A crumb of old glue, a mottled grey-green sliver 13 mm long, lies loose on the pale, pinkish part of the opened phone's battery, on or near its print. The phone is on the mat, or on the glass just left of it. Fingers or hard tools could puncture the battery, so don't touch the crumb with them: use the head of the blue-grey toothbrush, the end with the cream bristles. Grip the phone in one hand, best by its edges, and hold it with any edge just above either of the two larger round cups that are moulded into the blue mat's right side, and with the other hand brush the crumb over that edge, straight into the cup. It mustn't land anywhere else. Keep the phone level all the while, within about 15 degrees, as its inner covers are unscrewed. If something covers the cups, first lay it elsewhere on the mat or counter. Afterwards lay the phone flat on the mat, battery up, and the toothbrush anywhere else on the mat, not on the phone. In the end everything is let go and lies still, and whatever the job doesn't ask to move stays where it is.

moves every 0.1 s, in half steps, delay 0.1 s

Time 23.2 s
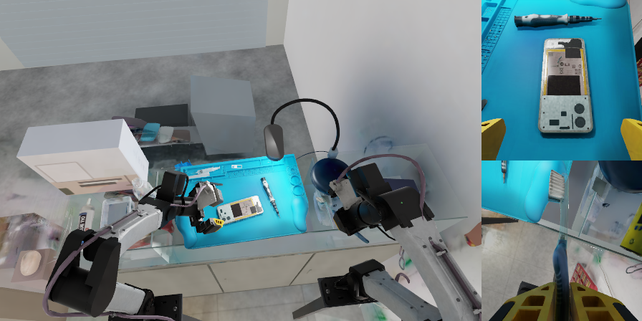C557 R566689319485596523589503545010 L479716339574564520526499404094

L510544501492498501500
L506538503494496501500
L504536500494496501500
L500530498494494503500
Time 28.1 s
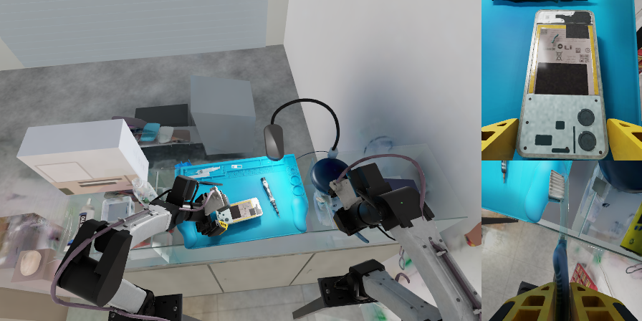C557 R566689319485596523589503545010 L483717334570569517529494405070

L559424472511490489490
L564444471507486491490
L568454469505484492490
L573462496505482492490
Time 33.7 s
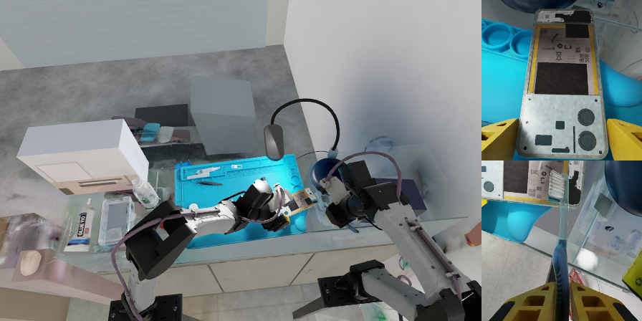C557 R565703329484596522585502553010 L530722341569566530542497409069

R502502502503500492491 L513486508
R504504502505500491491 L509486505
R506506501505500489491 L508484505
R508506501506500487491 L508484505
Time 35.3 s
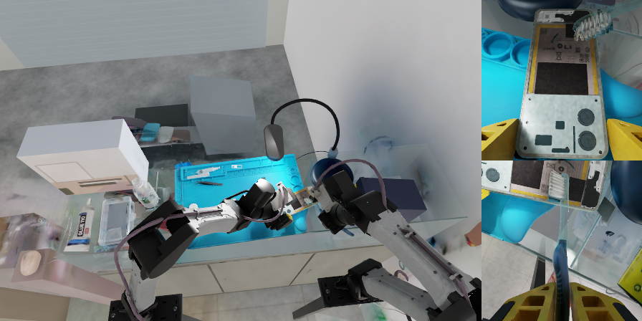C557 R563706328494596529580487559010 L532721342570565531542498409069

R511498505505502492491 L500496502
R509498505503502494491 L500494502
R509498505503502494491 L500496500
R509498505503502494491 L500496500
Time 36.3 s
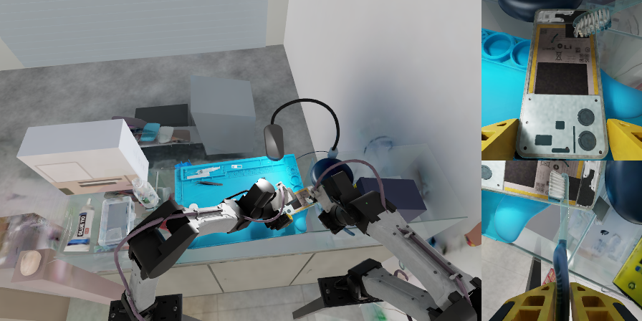C557 R564706328497595530580484558010 L532721342570565531542498409069

L500496500
L500496500
L500496500
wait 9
R502506504502500498506
R503512510502500496500
R503520508
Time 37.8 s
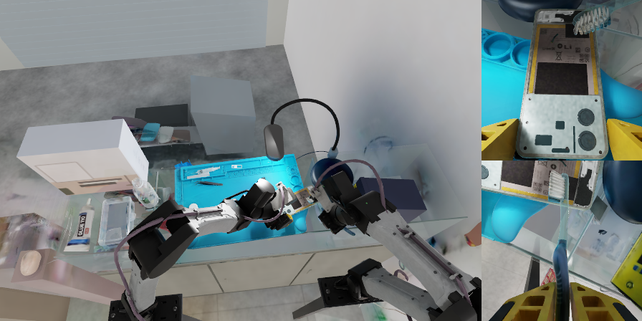C557 R564706329498595532580482558010 L532721342570565531542498409069

R504530500
R505526494
R505524494
R502524496
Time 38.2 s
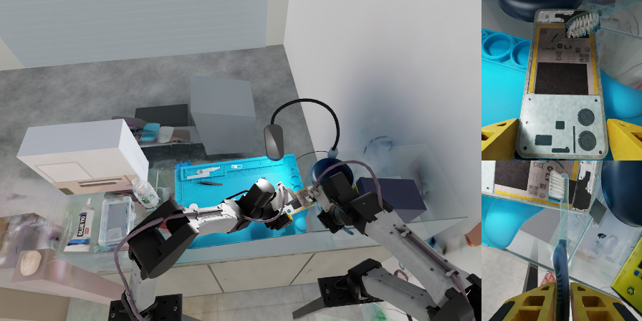C557 R564708330499595532580482557010 L532721342570565531542498409069

R502524496
R502526496
R502526496
R505528494
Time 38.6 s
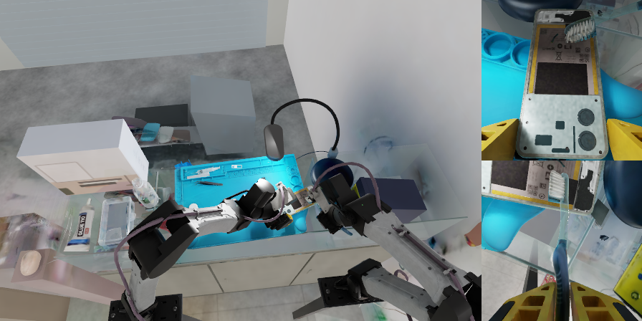C557 R564710331498594533580481557010 L532721342570565531542498409069

R505524491
R505522489494500495500
R506522487494500495500 L502496498
R507522489494500495500 L502496498
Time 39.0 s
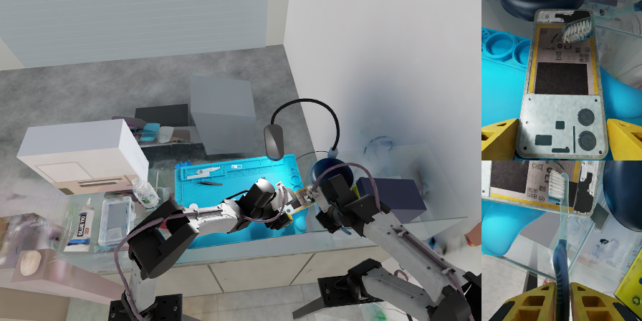C557 R564711331498594534580481557010 L531721343569565532543498410069

R508522487492500495500
R508520487492500495500 L502496498
R508520487492500495500 L502496498
R508520487492500495500 L502496498
R508520487492500495500 L502496498
R508520487494500495500
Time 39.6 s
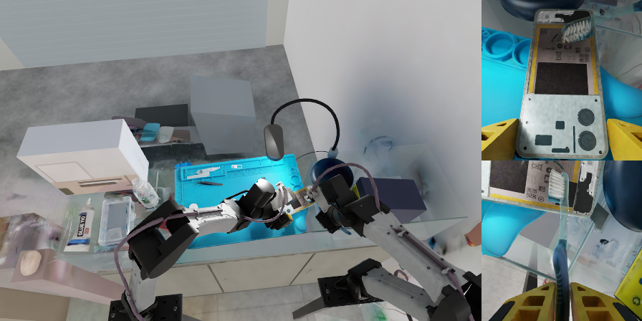C557 R564711331498594534580481557010 L531721342569565531543498410069

R507520489494500495500
R505514492
R503510494
R500506496 L500496502
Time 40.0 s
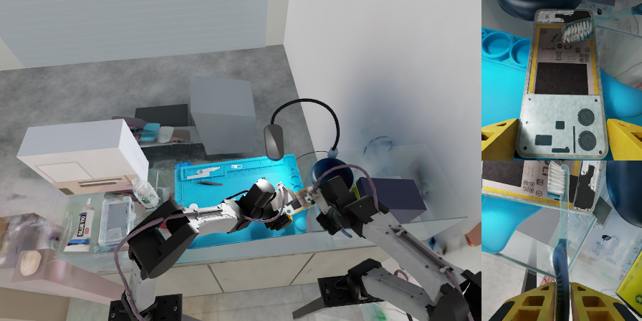C557 R565713330500595533580480557010 L532721342570565530542498409069

R500506496 L500496502
R500506496
R500506496 L500496502
R500506496
R500504496
R500504496
R500504496
R500504496
R498504498
R498504498
R498504498
R498504498
R498504496
R496506502
R493508507
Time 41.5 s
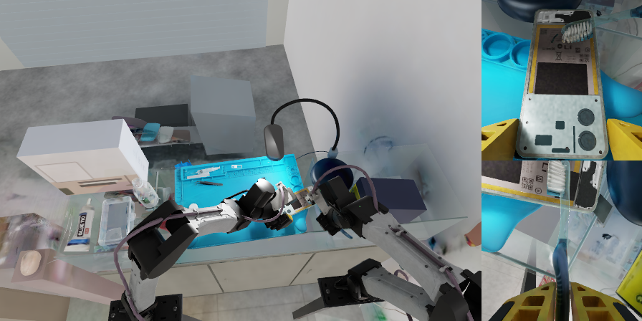C557 R565713330500595532580480557010 L532720342570565530542498409069

R488508515
R486506521
R485504525
R483500528
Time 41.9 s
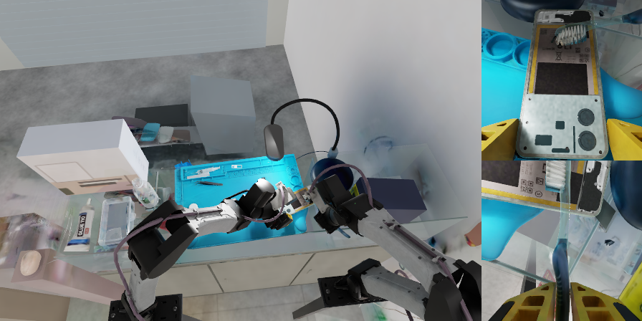C557 R564716332501595531579480557010 L531720343569565532543498410069

R482492532
R482486534
R483480530506500505500
R483478530508498505500 L500504498
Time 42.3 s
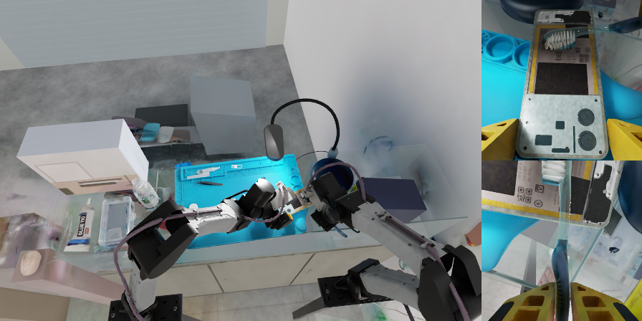C557 R563718334503596528579481558010 L532720342570564531542498409069

R482478534507498507500 L498506498
R482478534507500507500 L498508500
R480476534507498507500 L498508500
R480476536507498507500 L498508500
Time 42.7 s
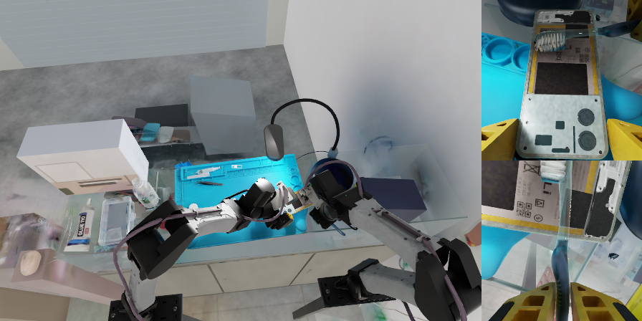C557 R562718335503596528579481558010 L532719342571564531542498409069

R480476536509498507500 L498508500
R481476530509498507500 L496510502
R483476526507498507500 L496510500
R485476525507498507500 L496510500
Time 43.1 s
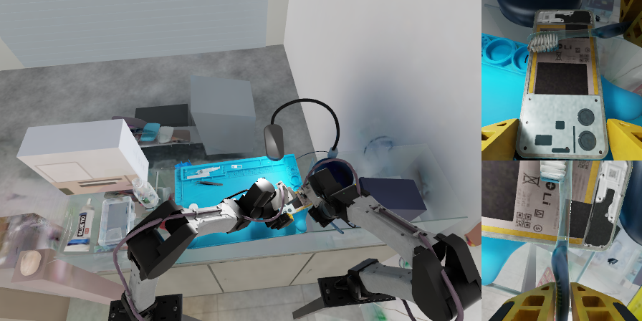C557 R562718337503596528579481558010 L532719342571564531542498409069

R485474525509498507500 L496510500
R485476525509498507500 L496510500
R485476525509498507500 L498510498
R485476523507498507500 L498510498
R485476523507498507500 L496510500
R485476523507498507500 L496510500
R485476523507498507500 L496510500
R485476523507498507500 L498510500
R485476523507498507500 L498510500
R485476523507498507500 L498510500
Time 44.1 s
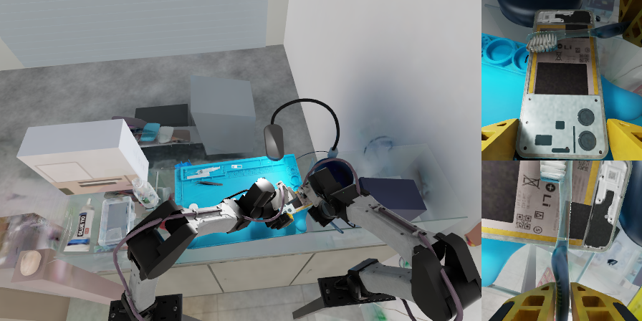C557 R561718337502596528579481558010 L532719342571564531541498409069

R488478521508498505500 L496510500
R492484513506498503500 L496510502
R495492508 L496510502
R497494506 L496510502
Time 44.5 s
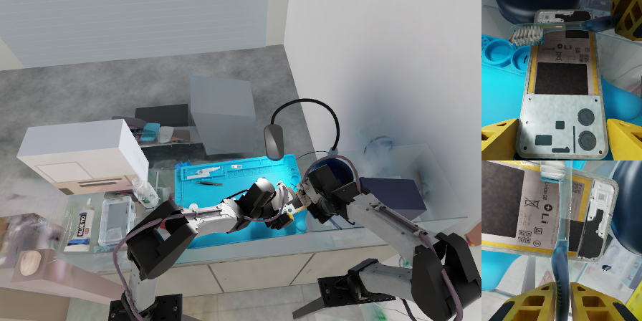C557 R560716339501595530579481558010 L532719342571564530541498409069

R497494506 L496510500
R497494506 L496510500
R497494506 L496510502
R497494506 L496510502
R497494506 L496510502
R498494504 L496510502
R498496502 L496510502
L496510500
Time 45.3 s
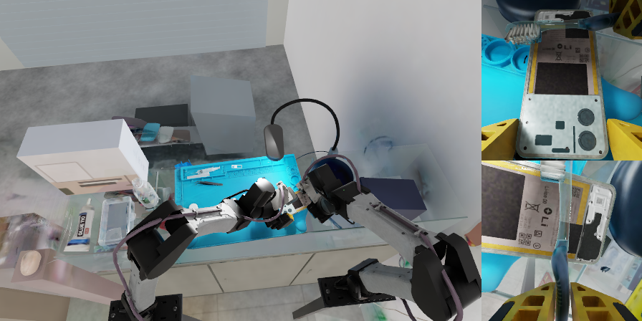C557 R560715340501595531579480558010 L532719342571564530541498409069

L498510500
L490498503
L483486506500502504490
L469470511500506504490
L458450519502512500490
R505482492 L442436532502516498490
R510466483 L436432531504522498490
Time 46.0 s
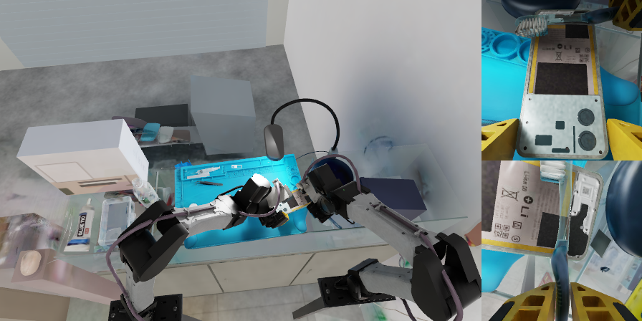C557 R560715340501595531579480558010 L525715343569567527539497408069

R483464468500490504500 L439434527504526496490
R452472460499478508500 L447434522507528493490
R448486462497478508500 L462444514505524492490
R442498459493476507500 L463458508505524494490
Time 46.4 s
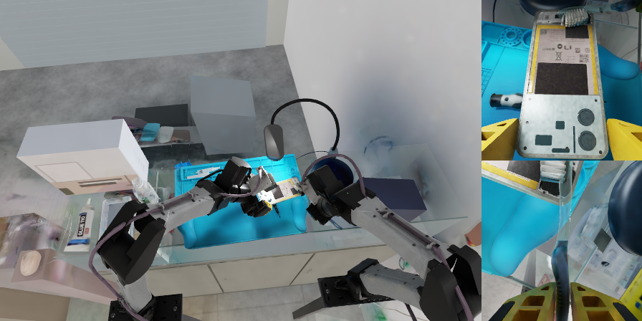C557 R555709336495594533573481565010 L513708348570568520531496405069

R436508457493476507500 L459462508505524492490
R428510456491474507500 L453462509505522492490
R424514457491472507500 L447472506505520491490
R422516461491470507500 L446484500505520491490
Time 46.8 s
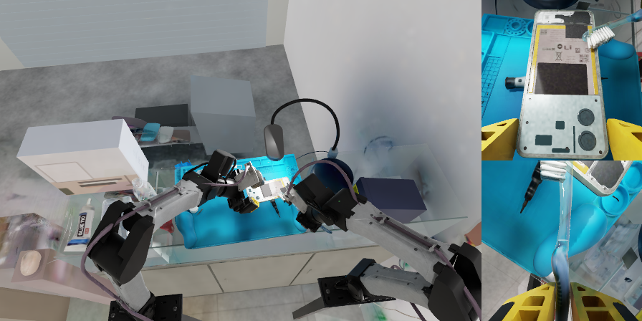C557 R543709330486594530562485577010 L503706349571569515525495403069

R434516464489472505500 L453492493505518491490
R437520467487470505500 L446514478501518494490
R430516474491464507500 L437538467494518497490
R442512479493468505500 L447544470492514499490
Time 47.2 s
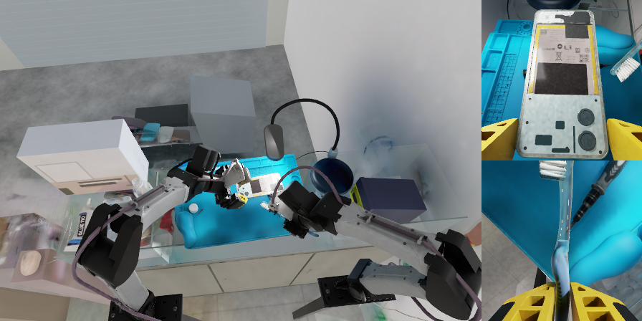C557 R532711326478595524549490586010 L494705350574566514519499402069

R448516482491464505500 L445546472494512499490
R447518488491460505500 L443546470494512497490
R457516489492466503500 L451540470494512495490
R459518491492460503500 L447542470494512495490
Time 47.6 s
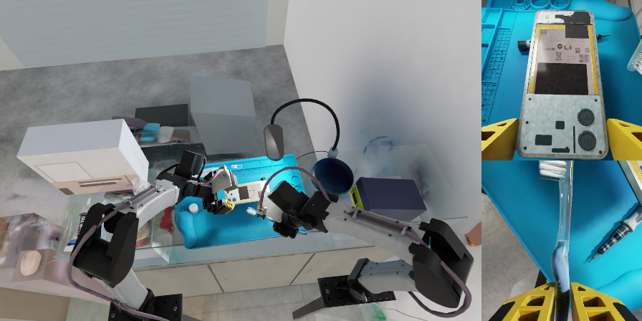C557 R524713325472594517534494594010 L485711348573567512517499402069

R456520497491454505500 L443546466494512495490
R449524504489446505500 L443548466492512495490
R451526503487444505500 L449546466492512495490
R457522505489448507500 L467540470492512495490
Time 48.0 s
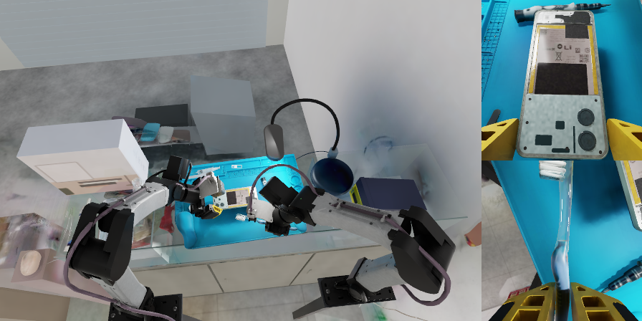C557 R516716326468594506512498599010 L475716347573568511515500401069

R463520504491452507500 L479542470491510495490
R472522501493462507500 L489546471489508495490
R480526500493472505500 L493550471485506494490
R491530495494482503500 L495552475485504492490
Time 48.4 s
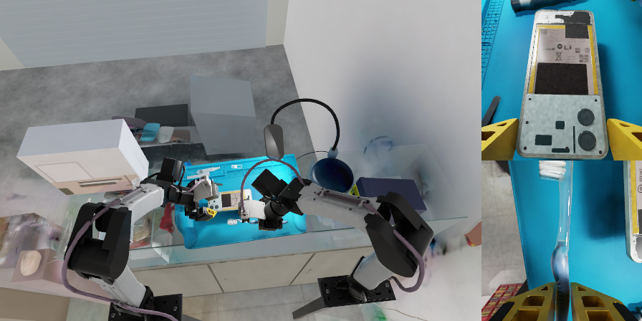C557 R511719328464593496492501600010 L472718346573568511512503401069

R496532496494490501500 L497550475485504492490
R503534494494494499500 L499548476485504492490
R509540493492496497500 L501548474485504494490
R513536489492498497500 L501542476485502494490
